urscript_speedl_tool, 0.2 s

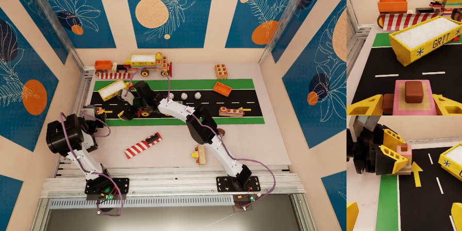R -267 836 533, -90 43 5, 6 2 100, 93. L -411 885 535, 4 26 96, 100 0 -5, 42. Camera 943, 0 87 50, 100 0 0

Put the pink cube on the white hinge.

speedl(in_tool([0.000, 0.000, 0.000, 0.00, 0.00, 0.00]), a=5) # right
rq_move(0) # right
speedl(in_tool([-0.063, 0.004, -0.001, 0.00, -0.17, -0.07]), a=5) # left
rq_move(255) # left
